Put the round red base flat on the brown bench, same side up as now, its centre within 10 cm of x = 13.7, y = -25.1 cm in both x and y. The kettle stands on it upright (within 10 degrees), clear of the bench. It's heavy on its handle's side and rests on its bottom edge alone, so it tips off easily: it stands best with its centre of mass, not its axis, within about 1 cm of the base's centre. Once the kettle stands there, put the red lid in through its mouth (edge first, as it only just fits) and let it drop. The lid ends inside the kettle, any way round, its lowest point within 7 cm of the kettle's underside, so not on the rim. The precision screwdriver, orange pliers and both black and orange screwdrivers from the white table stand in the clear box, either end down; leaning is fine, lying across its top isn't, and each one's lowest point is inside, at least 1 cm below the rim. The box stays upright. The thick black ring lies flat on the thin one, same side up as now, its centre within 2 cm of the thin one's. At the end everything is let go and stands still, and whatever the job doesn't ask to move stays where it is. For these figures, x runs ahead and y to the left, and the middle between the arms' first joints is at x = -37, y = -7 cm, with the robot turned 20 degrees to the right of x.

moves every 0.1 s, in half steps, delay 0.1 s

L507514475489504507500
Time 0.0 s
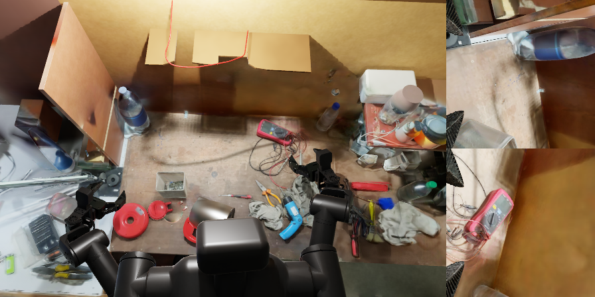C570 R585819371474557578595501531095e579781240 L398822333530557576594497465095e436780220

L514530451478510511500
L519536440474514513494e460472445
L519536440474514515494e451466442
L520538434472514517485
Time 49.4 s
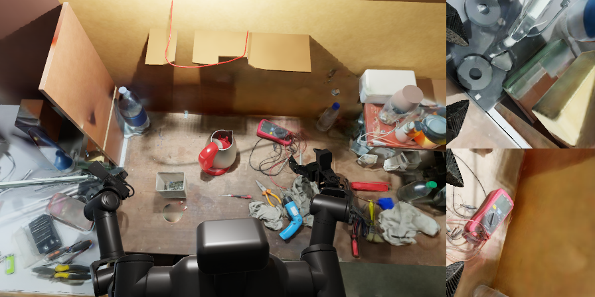C570 R585819371474557578595501531095e579781240 L382855344463587534567500574073e422777245

hold
hold
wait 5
L491516505
L484532512498498500500
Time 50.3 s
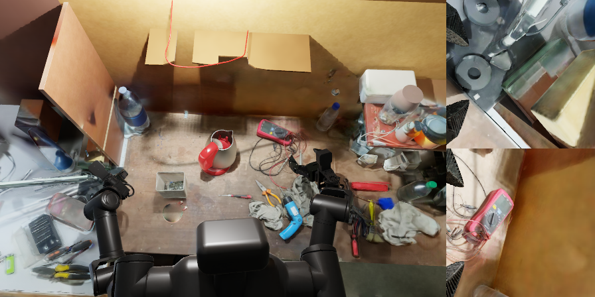C570 R585819371474557578595501531095e579781240 L382856345463586534567499574073e421777246

L489524507
L497514508
L493514507
L498510504500500500460
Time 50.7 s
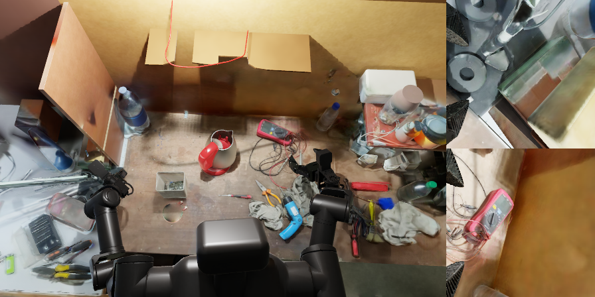C570 R585819371474557578595501531095e579781240 L379861347463587533567500574073e421776249

L498502502500500500460
L500500500500500500460
L500500500500500500460
L500500500500500500460
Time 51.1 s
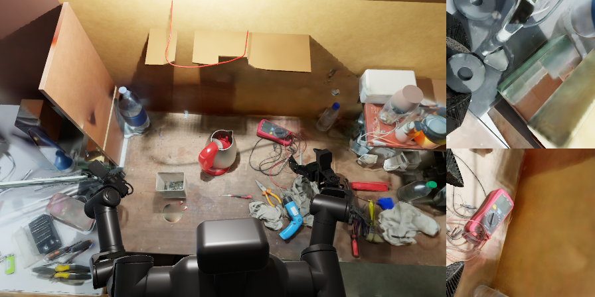C570 R585819371474557578595501531095e579781240 L379862347463587533567500574056e421776250

L500500500500500500460
L509474491
L518450484
L513464492
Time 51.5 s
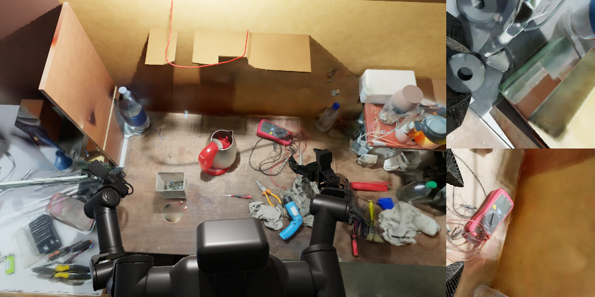C570 R585819371474557578595501531095e579781240 L380858346463587533567500574056e421776249

L504490497
L502500496
hold
hold
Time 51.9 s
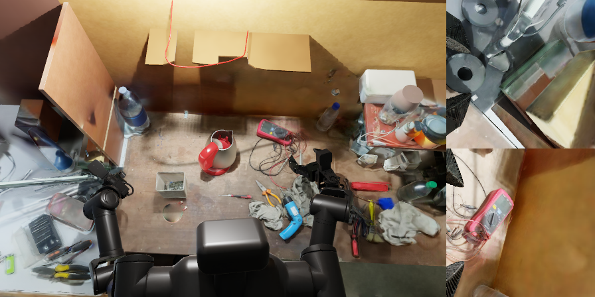C570 R585819371474557578595501531095e579781240 L381855345463587533567500574056e421777246

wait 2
L501496478506502487490
L499490456511502473490
L471488440509500479490
L461490443504498486490
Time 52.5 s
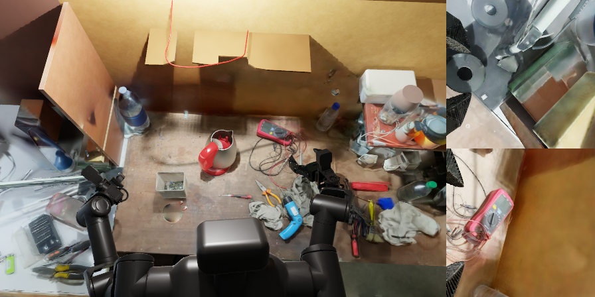C570 R585819371474557578595501531095e579781240 L382854340475589538567488573056e419776240

L451494454498494498490
L442496467495494507490
L438498476492494513490
L436502480492494515490
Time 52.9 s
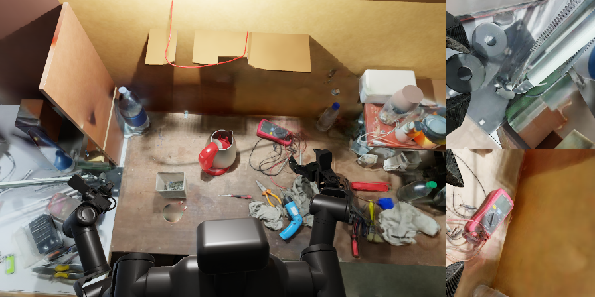C570 R585819371474557578595501531095e579781240 L372853332474589536565488575056e415774235

L465500492497496510490
L470504500497500508490
L464508502497504510490
L461506503499504510490
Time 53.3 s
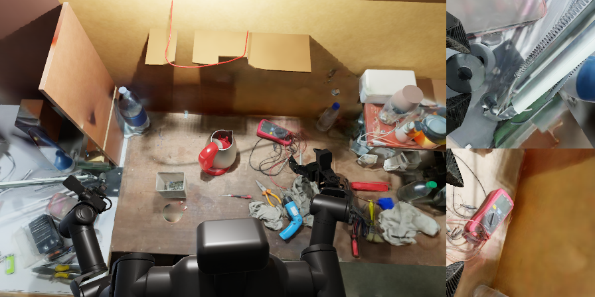C570 R585819371474557578595501531095e579781240 L364854330466588533564496576056e413773236

L480504502499502506490
L490510503
L491514505500502502490
L492514503
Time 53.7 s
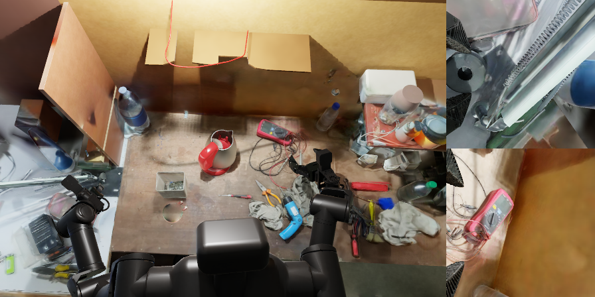C570 R585819371474557578595501531095e579781240 L360856330464587533566499575056e411771237

L494514503
L494512503500502502490
L494510503
L494510503
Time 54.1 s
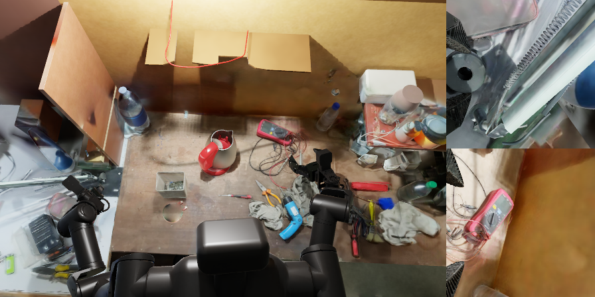C570 R585819371474557578595501531095e579781240 L359859330463587533567500575056e411771238

L494510503
L496504502
hold
hold
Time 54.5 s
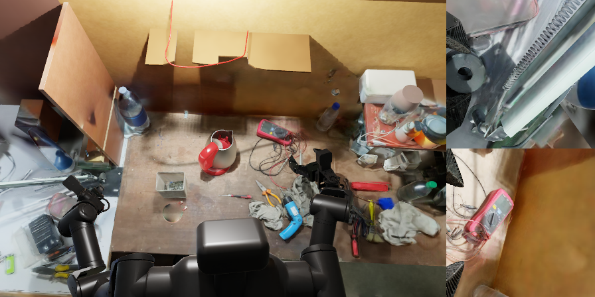C570 R585819371474557578595501531095e579781240 L359860331463587533567500574056e411771239

hold
L498500500500500502514
L498500500500500502513
L500500498500500500511
L500502498500500500506
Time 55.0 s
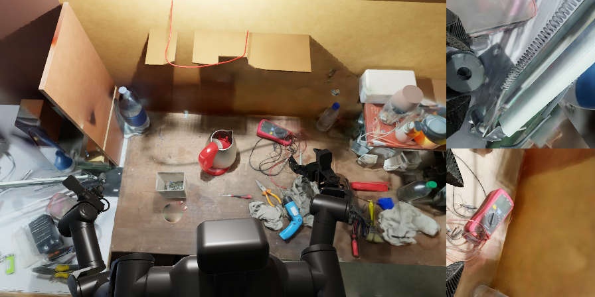C570 R585819371474557578595501531095e579781240 L358860331463587534567500574064e411771239

L503488494
L507474491
L514452488
L518438484
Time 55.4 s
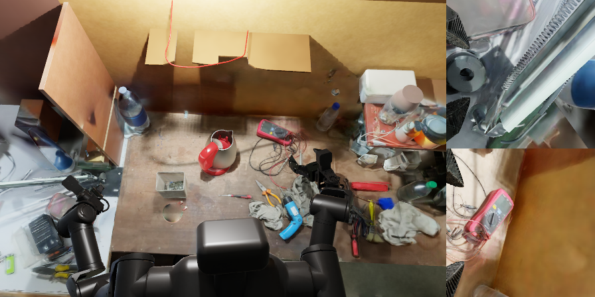C570 R585819371474557578595501531095e579781240 L359856330463587533567500575068e411771237

L511460491
L502488498
L504504497
L502502498
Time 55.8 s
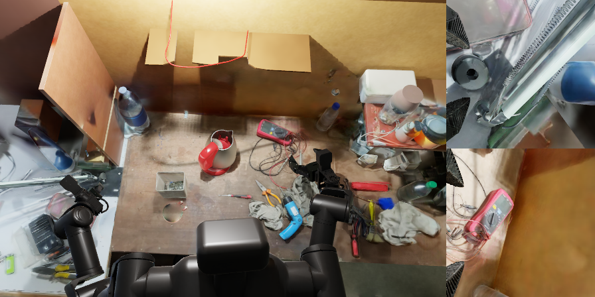C570 R585819371474557578595501531095e580781240 L361849328462586534567500574068e411771233

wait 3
R473506487493492493500
R449514476486484484500
R433514472482478482500e554486505
R431514469482478482500e561484513
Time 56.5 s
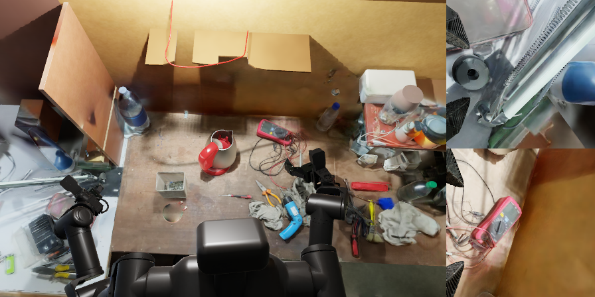C570 R579821367473564572593497537095e582780240 L361849328463586533567500574068e411771233

R437512470482476480500
R435512472484476482500
R436510476486476482495
R435512474486474482495
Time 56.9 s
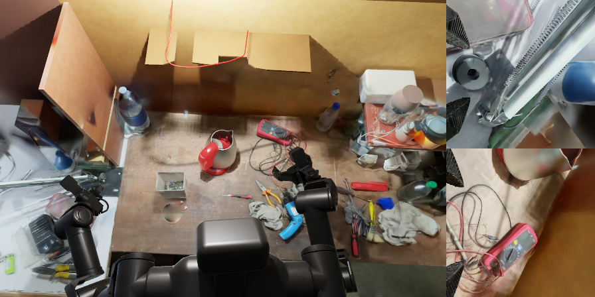C570 R566825360472577558585492552095e592777245 L361849328463587533567500574068e411771233

R434510476488472480487
R436512476490472481489
R434514476492470483479
R436514476494468483484
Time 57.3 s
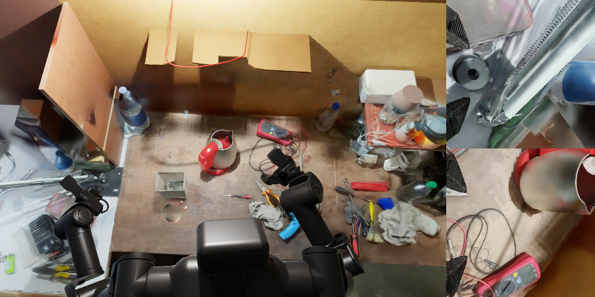C570 R553829354473585545572487568082e597775254 L361849328463587533567500574068e411771233

R438516476494468483473
R440518479496466483480
R440518479496466483474
R440520477494468481482
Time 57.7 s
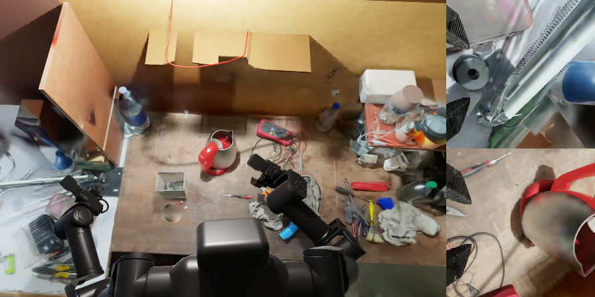C570 R539833348473590535553483583054e598772264 L361849328463587533567500574068e411771233

R440518479492472481480
R440518479490474481487e462492564
R436516478490476483487e450492564
R433520474488476482492
